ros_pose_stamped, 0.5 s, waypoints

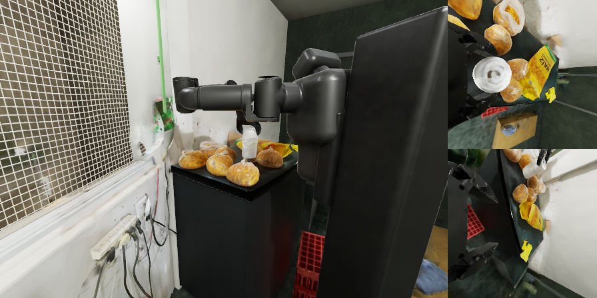R 267 -442 255, 77 29 -57, 36 -93 1, 103. L 448 99 225, 52 -43 -74, -64 -77 0, 87. Camera -599 519 416, 94 -23 -25, -24 -97 0
right_pose: {position: {x: 0.2669, y: -0.4415, z: 0.2549}, orientation: {x: -0.870, y: -0.164, z: -0.458, w: 0.082}}
right_gripper: {position: 0.1030}
left_pose: {position: {x: 0.4480, y: 0.0988, z: 0.2247}, orientation: {x: 0.877, y: -0.318, z: 0.340, w: 0.121}}
left_gripper: {position: 0.0866}

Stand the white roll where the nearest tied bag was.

left_pose: {position: {x: 0.3305, y: 0.0680, z: 0.1370}, orientation: {x: 0.845, y: -0.398, z: 0.322, w: 0.153}}
left_gripper: {position: 0.0761}
